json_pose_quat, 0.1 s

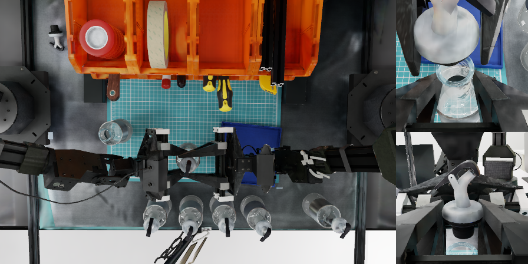R -112 23 194, -2 98 22, 100 2 -2, 31. L -115 22 126, 1 -85 -53, -100 0 -1, 26. Camera -1 4 866, -7 0 -100, 1 -100 0
{"right": {"position": [-0.112, 0.023, 0.194], "rotation": [0.563, -0.443, -0.440, -0.542], "gripper": 0.031}, "left": {"position": [-0.115, 0.022, 0.126], "rotation": [0.338, 0.617, -0.621, 0.345], "gripper": 0.026}}

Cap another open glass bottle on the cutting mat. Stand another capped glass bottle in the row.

{"right": {"position": [-0.114, 0.024, 0.186], "rotation": [0.558, -0.442, -0.447, -0.541], "gripper": 0.020}, "left": {"gripper": 0.013}}
